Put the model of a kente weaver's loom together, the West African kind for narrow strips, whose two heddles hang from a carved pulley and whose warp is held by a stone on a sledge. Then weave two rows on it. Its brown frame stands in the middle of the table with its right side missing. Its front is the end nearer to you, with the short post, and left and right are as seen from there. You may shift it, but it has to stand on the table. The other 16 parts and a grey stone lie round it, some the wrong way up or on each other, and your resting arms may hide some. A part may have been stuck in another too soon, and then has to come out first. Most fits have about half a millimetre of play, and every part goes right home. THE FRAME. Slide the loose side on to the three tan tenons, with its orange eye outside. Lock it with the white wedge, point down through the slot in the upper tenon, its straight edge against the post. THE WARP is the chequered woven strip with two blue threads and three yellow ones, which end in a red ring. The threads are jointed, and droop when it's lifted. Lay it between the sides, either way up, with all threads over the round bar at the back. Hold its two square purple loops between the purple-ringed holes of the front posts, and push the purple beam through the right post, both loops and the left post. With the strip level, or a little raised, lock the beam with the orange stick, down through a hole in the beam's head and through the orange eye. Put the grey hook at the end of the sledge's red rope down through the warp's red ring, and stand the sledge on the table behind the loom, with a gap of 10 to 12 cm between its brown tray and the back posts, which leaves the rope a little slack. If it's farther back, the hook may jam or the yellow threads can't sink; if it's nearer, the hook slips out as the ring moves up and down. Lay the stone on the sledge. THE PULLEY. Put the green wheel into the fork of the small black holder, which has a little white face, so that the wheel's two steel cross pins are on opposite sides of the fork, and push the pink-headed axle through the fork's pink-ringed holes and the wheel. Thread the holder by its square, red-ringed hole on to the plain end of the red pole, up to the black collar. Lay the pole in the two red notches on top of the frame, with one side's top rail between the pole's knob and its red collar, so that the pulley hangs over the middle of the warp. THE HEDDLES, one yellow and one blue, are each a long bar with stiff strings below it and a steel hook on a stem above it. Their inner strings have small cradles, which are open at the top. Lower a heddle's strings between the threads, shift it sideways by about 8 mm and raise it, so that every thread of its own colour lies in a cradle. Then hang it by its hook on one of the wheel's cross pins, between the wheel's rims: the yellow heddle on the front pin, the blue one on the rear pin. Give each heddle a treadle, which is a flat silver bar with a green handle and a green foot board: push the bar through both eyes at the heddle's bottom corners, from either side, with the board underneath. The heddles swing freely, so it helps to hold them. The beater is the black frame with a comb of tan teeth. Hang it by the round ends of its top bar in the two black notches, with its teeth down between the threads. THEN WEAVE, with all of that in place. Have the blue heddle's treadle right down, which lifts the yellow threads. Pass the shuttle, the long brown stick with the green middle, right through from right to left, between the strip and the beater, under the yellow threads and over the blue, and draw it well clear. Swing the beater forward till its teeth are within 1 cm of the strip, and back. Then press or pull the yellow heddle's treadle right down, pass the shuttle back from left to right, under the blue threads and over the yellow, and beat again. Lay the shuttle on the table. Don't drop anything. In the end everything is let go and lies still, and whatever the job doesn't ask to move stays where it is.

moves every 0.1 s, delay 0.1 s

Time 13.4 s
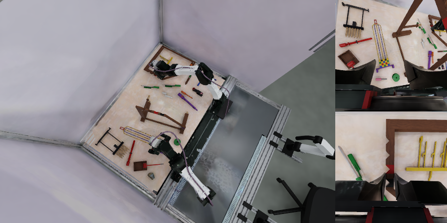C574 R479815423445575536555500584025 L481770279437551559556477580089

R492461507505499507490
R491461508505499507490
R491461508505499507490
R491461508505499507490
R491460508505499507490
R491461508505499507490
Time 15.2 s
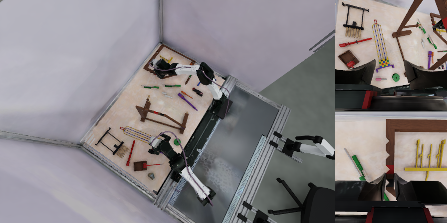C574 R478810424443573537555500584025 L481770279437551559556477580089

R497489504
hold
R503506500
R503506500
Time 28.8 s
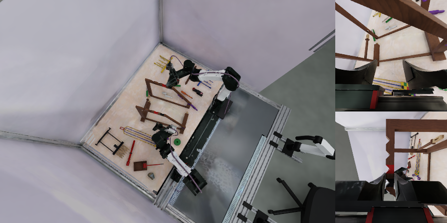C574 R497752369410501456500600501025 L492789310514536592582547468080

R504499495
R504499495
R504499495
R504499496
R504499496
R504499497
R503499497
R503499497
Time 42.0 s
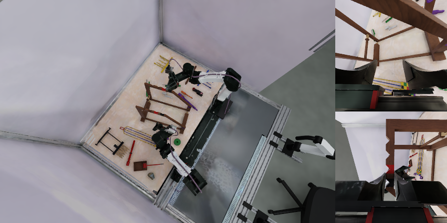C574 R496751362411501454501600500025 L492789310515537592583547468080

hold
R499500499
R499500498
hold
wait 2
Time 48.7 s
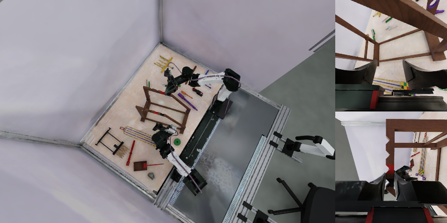C574 R494751356412499453500600499025 L492789310515537592582547468080

R500500498
R499500496
R499500496
R499500497
R500500497
R500500498
R500500498
R500500498
R500500498
R500500498
R500500498
R500500498
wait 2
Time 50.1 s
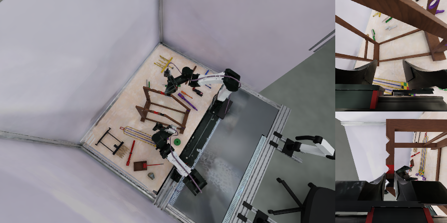C574 R494751355412499453500600499025 L492789310515537592582547468080

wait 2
R500500500500500500520
R500500500500500500520
R501500500500500500519
R501500504
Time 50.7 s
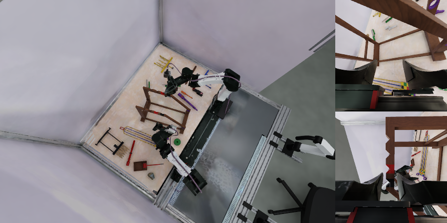C574 R494751354412499452500600498043 L492789310515537592582547468080

R500501507
R500501507
R500501507
R500501507
R500501507
R500501506
R500501506
R500501504
R501501503
R501501503
R500501503
R500501504
R500501503
R500501503
R501501503
R501501504
R501501503
R501501503
R500501503
R500501503
R501501503
R501501504
R500501503
R508501507
R513501510
R517502512
R514501509
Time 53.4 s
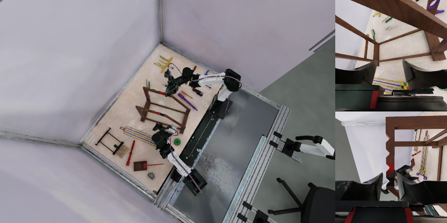C574 R495751355411499454500600498044 L492789310515537592582547468080

R513503506
R512504504
R512505505
R512504506
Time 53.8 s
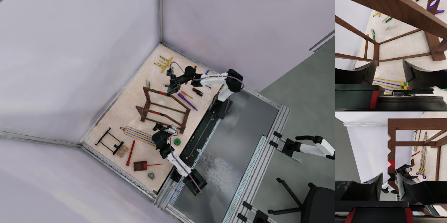C574 R498750357411499454500600498044 L492789310515537592582547468080

R512504505
R512505505
R510505504
R508504502
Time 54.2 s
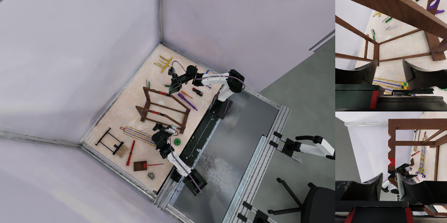C574 R501750359411498454499600498044 L492789310515537592582547468080

R505504501
R504505501
R504505501
R503505501
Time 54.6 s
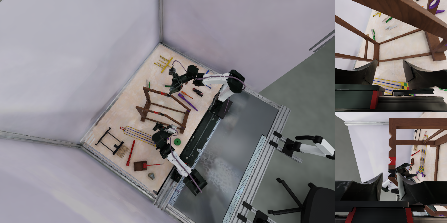C574 R502750359411498454499600498044 L492789310515537592582547468080

R503506501
R503506501
R503505501
R503505501
R503505502
R503505501
R503505501
R503505502
R503505501
R503505501
R503505502
R503505502
R503505502
R503505501
R503505502
R503505501
R502504501
R502504501
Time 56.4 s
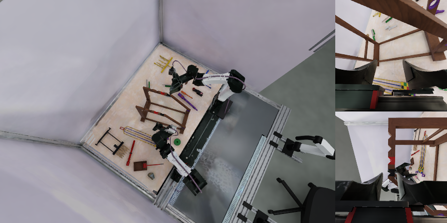C574 R502750359411499454499600498044 L492789310515537592582547468080

R502504501
R502503501
R500514505507497495490
R497524509513494491490
R495533512518491487492
R493537514521490484500
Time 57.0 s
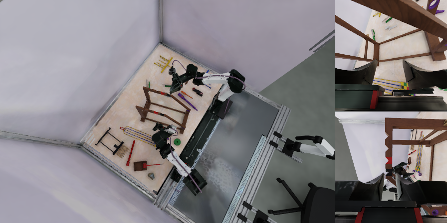C574 R502752360412504452502600505034 L492789310515537592582547468080

R494548512521489481500
R497556511521488478500
R500558510520488477500
R502556511520488477500
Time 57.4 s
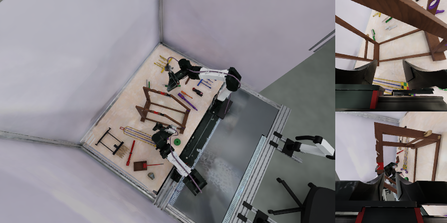C574 R498759365418524449511596527034 L492789310515537592582547468080

R503555512521488478500
R504553512521488478500
R505553512522488478500
R506552512522489478500
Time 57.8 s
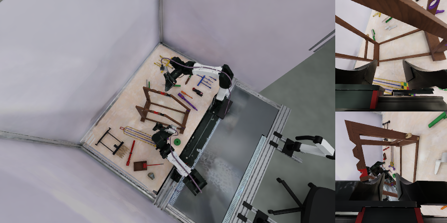C574 R495770370428547450522585548034 L492789310515537592582547468080

R507550510522488478500
R507549507521488478500
R507548508521488477500
R507548509521488477500
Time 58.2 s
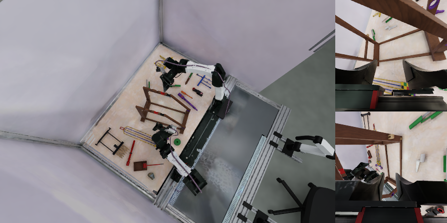C574 R493782375440568457530568567034 L492789310515537592582547468080

R508547510521488477500
R508546510521488477500
R510545511521488477500
R509543512522488477500
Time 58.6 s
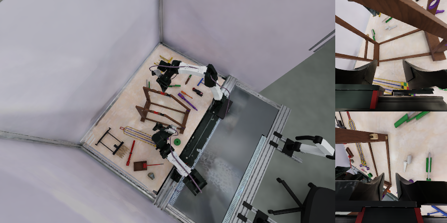C574 R491793378456584469532547582034 L492789310515537592582547468080

R510541511521489478500
R511537510519490480500
R513532508515491481500
R514523505510494485500
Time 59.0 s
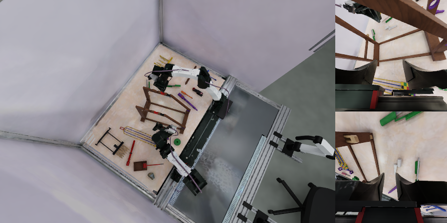C574 R489803382470594484530525592034 L492789310515537592582547468080

R512519505508495487500
R513518502507495487500
R510517501507495488500
R509519499506495488500
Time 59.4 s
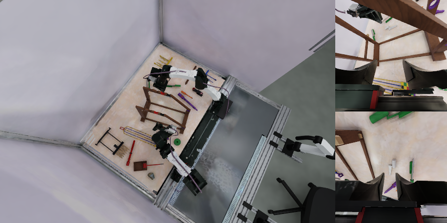C574 R489806385477597492528515595034 L492789310515537592582547468080

R511519498506495487500
R510518500506495488500
R511517500505495489500
R512514498503496490500
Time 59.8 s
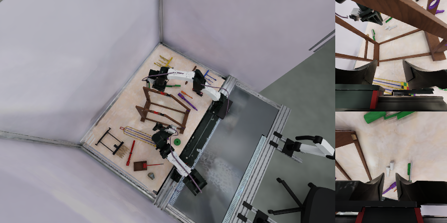C574 R488809386481598497526508596034 L492789310515537592582547468080

R512511497502497491500
R511509496501497492500
R510509495500497492500
R510509494500497492500
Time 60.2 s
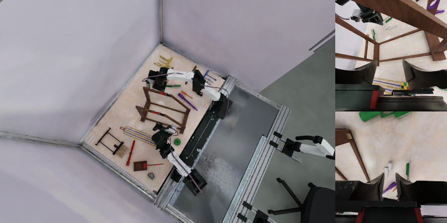C574 R489810387483599500525505597034 L492789310515537592582547468080

R510509494499498492500
R511510494499498492500
R511510494499498492500
R511510494499498492500
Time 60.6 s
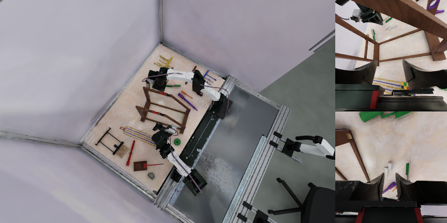C574 R489810387483599500525504597034 L492789310515537592582547468080

R510510494499498493500
R510510494499498493500
R510510494499498493500
R510510494499498493500
R510509494499498493500
R510509494499498493500
R508507496500498494500
R505503498500499496500
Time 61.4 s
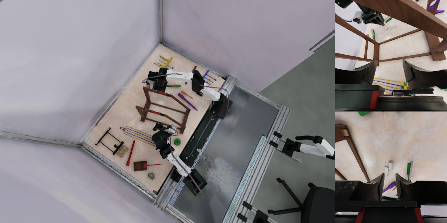C574 R490812386487599499524504597034 L492789310515537592582547468080

R503501499
R503501499
R504501498
R504502498
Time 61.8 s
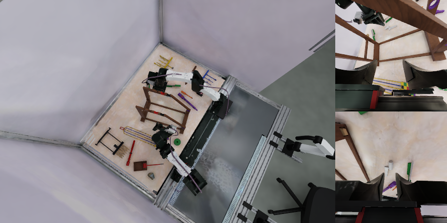C574 R490812385488599499524504597034 L492789310515537592582547468080

R504502498
R504502498
R504502499
R504502499
R503509499500500498500
R503517499500500499500
R503523499
R502523500500501501500
R497514501500501503500
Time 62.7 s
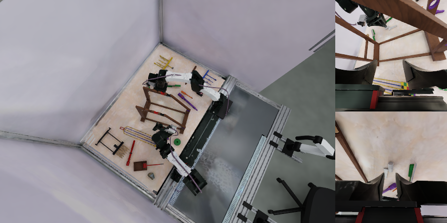C574 R492818385491600498524504597034 L492789310515537592582547468080

R495505502501501504500
R494500503501501505500
R496500502500501504500
R499502502500501503500
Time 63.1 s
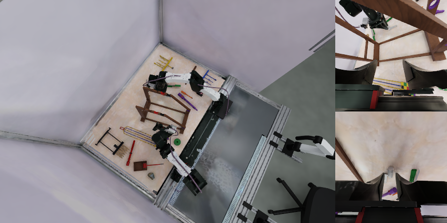C574 R491822385490599499524504597034 L492789310515537592582547468080

R498500502500501504500
R498501502500502504500
R498500502500502503500
R498500502
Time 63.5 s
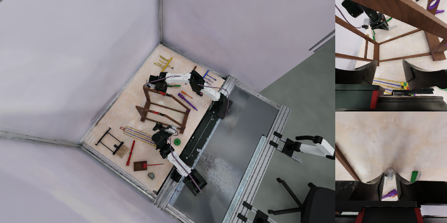C574 R491824385488599499524504597034 L492789310515537592582547468080

R498500502
R498500502
R498500502
R498500502
R498500503
R498500502
